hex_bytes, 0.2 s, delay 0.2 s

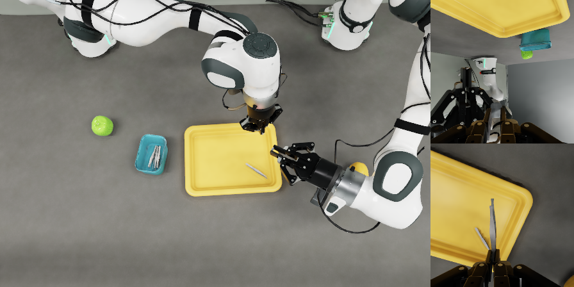R 106 861 357, 10 99 -12, 91 -4 42, 6. L 136 798 265, -83 19 53, -53 0 -85, 16. Camera 1053, -4 94 34, 100 4 0

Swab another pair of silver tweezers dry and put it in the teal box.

85F7197F98AA7EFC26FFE800800800800800800FFF
